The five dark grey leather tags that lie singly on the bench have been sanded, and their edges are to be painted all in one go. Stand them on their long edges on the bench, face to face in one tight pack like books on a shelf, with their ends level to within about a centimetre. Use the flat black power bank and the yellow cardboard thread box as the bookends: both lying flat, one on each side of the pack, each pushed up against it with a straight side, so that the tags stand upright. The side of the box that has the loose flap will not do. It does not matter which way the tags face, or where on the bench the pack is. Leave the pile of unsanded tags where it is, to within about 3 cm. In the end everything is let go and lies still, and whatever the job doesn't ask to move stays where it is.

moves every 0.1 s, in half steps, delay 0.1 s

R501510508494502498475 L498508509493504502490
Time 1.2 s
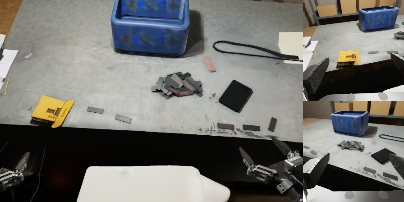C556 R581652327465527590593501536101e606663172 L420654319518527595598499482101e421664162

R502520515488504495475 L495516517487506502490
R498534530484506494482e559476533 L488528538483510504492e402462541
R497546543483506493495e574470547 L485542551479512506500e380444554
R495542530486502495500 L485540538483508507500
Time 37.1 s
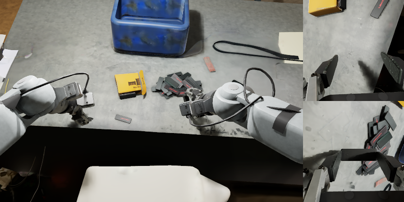C556 R545698384481581555465442573063e621604282 L458696372523587543536533413074e389620263

R435502510510468480490 L500500494496468480500e485424502
R435504510510468480490 L484500497496468486500
R435504507509468478490 L488504495495468485500
R440504508508468475490 L495506493495468482500
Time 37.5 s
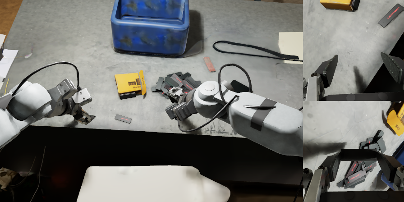C556 R532699385481580556440445558063e613603289 L458695372526585547561523424074e387613262

R440502508510468477490 L496504496496470483500
R441502509510468477490 L497504495496470480500
R444504509510470474490 L500506494496470480500
R444504509510470474490e445498526 L501504496496468478500e492502488
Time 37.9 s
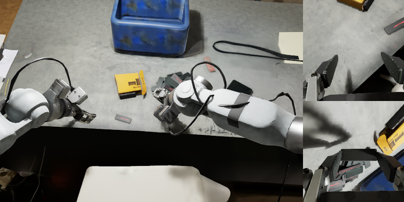C556 R521700387481580557420454539063e602600295 L456696372527582550579511440074e385612260

R442504508510468477490e448502523 L505502497497474482500e495490493
R444506506509470478490 L498504496498480487500
R444508506508470475490 L501504496498492493500
R445504508510470474490 L503504497
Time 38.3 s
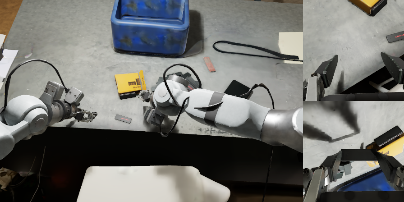C556 R509701388482579558407467516063e591599300 L456696372528580553589500454074e384612258

R450504509510470474490 Le502470510
R451504507510470474490 Le504462511
R454504507508470473490e445506510
R452506506507470474490e448512510
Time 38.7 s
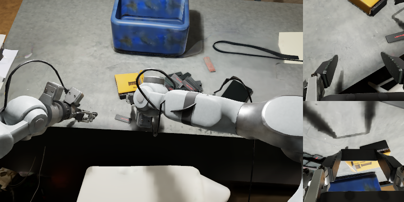C556 R500702389485579559401486493063e578597303 L456696372528580553589499455074e384609259

R452508506506476481490
R454510504506482484490 Le505466510
R473508503504490490490 Le505460512
R486516507e492532501 L494500500
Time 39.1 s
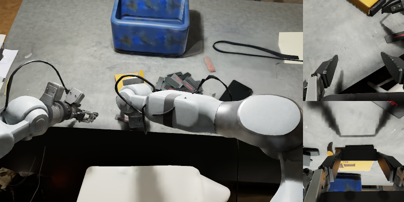C556 R491703390486578560403500478063e569599305 L456696372528580553589499454074e384607259

R497520516e501542501
R495522509
R494514510 Le506468508
R489510509 Le506466511
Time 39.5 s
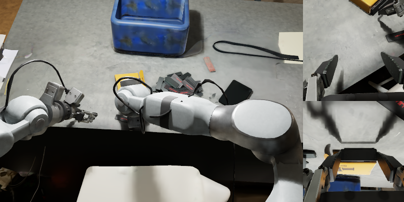C556 R491706393487578561403501477063e568604305 L456696372528580553589499454074e385605260

R492512509e497528500
R494512510e500530500
R493512507
R495504509 Le506474508
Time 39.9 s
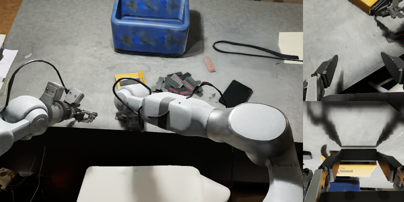C556 R490708395487578561403502477063e567608305 L456696372528580553589500454074e386601261

R489500506 Le508470509
R492500503499500501514
R492502501499500501511e505522497
R493502499500500503509e507520498
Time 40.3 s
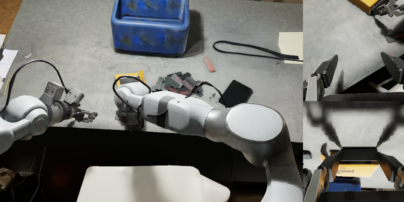C556 R490708396487579561403502477068e566609305 L456696372528580553589500454074e386599262

R496504496
hold
R494500498
hold
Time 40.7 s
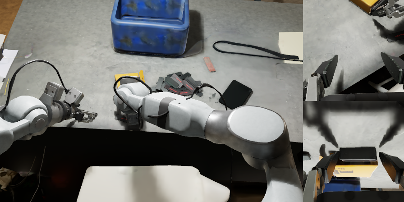C556 R490708396486579560403500477074e567611305 L456696372528580553589500454074e386598262

hold
hold
hold
hold
hold
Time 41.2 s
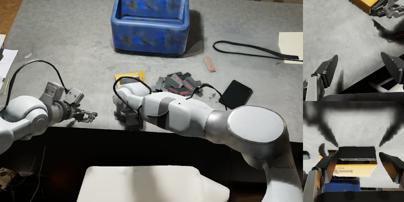C556 R489708396486578561403500477074e567610305 L456696372528580553589499454074e386598262

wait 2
R502492494
R503484487
R519472485499504504500
R530468484496510510500
R553472485494516516500e576504490 L518500497500496500500e511484515
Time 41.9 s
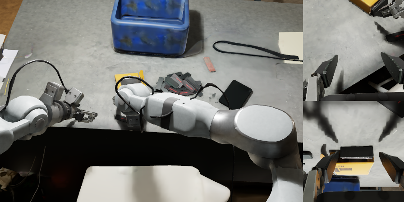C556 R491705393485579560402498479074e572609304 L456696372528580553589499454074e387598263

R564476482493518517500e588512482 L537500498500492500500e518484524
R552490487494514513500 L537500495
R547494486495510512500 L545504497499496501500
R559496485495510512500 L557508499499492501500
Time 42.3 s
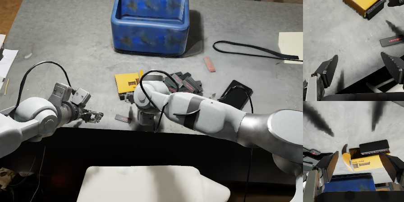C556 R501701390483579558401487489074e586610302 L461696372525580554591500458074e390596266

R582496489494514513500 L582510495500494500500
R550496491495508509500 L555508495
R549496490496508507500 L553510494499496499500
R557496487495510512500 L557512499499490499500
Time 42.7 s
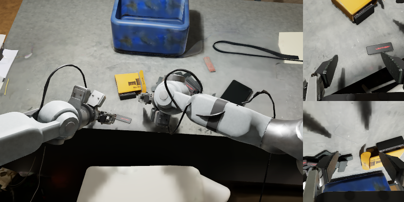C556 R513701388481580557402479497074e597610297 L472698372522580555593500463074e395598273

R580498491494516513500 L576514495500492500500
R553500494495510509500e544512475 L549510496
R548498491495508509500e542514473 L534510495499496499500
R559498488492512512500 L520508502499494499500
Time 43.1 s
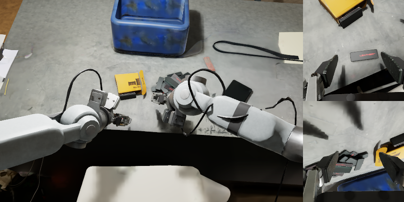C556 R524700386479580556404472505074e608611292 L483701371519581556595500468074e402600279

R580498491492516512500 L528510501500494500500
R576498490494514513500 L516506500
R576498487492514515500 L508502499
R573500487492516512500
